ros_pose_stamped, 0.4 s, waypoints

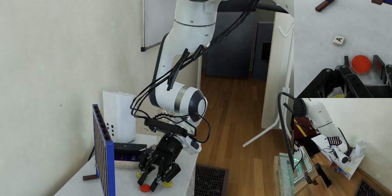R 429 -172 15, 27 78 -57, 94 -34 -1, 44. Camera 164 537 524, 33 -89 -30, -94 -35 0
pose: {position: {x: 0.4289, y: -0.1723, z: 0.0150}, orientation: {x: -0.726, y: -0.506, z: -0.378, w: 0.273}}
gripper: {position: 0.0442}

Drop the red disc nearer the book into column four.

pose: {position: {x: 0.4303, y: -0.1723, z: 0.0130}, orientation: {x: -0.724, y: -0.511, z: -0.379, w: 0.267}}
gripper: {position: 0.0439}
